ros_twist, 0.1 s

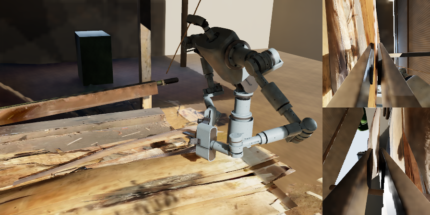R 237 238 203, 72 69 8, 10 2 -100, 9. L 405 397 257, 31 -95 -8, -6 -10 99, 4. Camera 1007 1670 906, -33 -88 -34, -94 35 0

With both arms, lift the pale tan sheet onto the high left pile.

right_twist: {linear: {x: 0.005, y: 0.056, z: -0.004}, angular: {x: 0.00, y: 0.00, z: 0.00}}
right_gripper: {position: 0.000}
left_twist: {linear: {x: 0.008, y: 0.060, z: -0.003}, angular: {x: 0.00, y: 0.00, z: 0.00}}
left_gripper: {position: 0.000}
